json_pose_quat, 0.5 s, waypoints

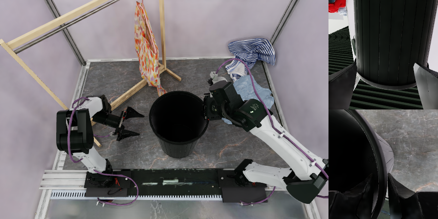R 216 -128 258, 62 32 -71, 22 -95 -24, 19. L 199 151 174, -17 -92 -36, 98 -17 -4, 84. Camera -178 7 963, 50 4 -87, 0 -100 -4
{"right": {"position": [0.216, -0.128, 0.258], "rotation": [0.152, -0.923, -0.061, -0.347], "gripper": 0.019}, "left": {"position": [0.199, 0.151, 0.174], "rotation": [0.352, 0.625, 0.538, -0.442], "gripper": 0.084}}

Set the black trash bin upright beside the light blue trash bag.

{"right": {"position": [0.221, -0.129, 0.257], "rotation": [0.149, -0.919, -0.059, -0.360], "gripper": 0.000}}
